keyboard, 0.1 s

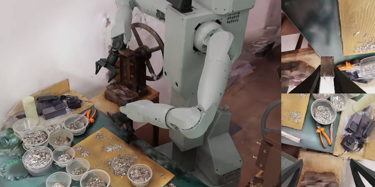R -212 1049 1679, -47 84 -27, -80 -28 52, 87. L -119 1238 1499, -28 85 45, -85 0 -53, 21. Camera 1317, 0 57 82, 100 0 0

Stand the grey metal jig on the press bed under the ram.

L> d3 r1 w6 x21
